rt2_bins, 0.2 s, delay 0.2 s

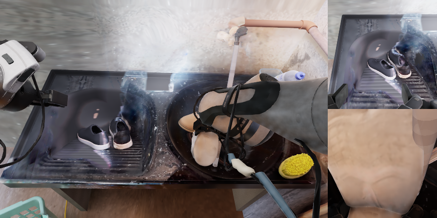R 401 -172 10, 12 27 -96, -14 -95 -28, 85. L 348 301 271, 49 -1 -87, -3 -100 0, 89. Camera -2 7 707, 61 -2 -79, -1 -100 2

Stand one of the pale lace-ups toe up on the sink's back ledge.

0 129 128 129 130 128 129 129 130 126 129 127 129 126 2
